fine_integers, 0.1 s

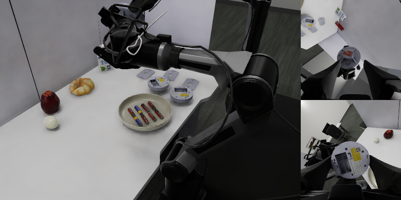R 302 84 398, 17 89 -42, 60 -43 -68, 97. L 272 149 403, 62 -78 -10, 62 42 66, 63. Camera -159 683 651, 43 -67 -60, -84 -54 -1
30233,8357,39772,-19784,-5503,-5821,9657,27217,14925,40304,12119,11540,-1261,6305

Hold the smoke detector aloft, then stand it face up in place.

30351,8814,41079,-19336,-4897,-5897,7818,27012,14897,40531,12089,11570,-1205,6232
